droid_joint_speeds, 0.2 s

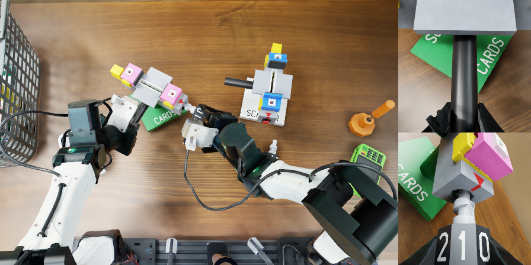R joints 44 99 33 43 8 -47, 335 34 102, 76 52 -39, 61 -35 71, 40. L joints 4 72 35 -18 21 26, 311 212 95, 57 -32 -76, -49 -87 0, 20. Camera 30 32 906, 30 1 -95, 0 -100 -1

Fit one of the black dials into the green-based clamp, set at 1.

[0.03, 0.07, 0.10, -0.03, 0.03, 0.01, 0.76, 0.00, 0.00, 0.00, 0.00, 0.00, 0.00, 0.87]
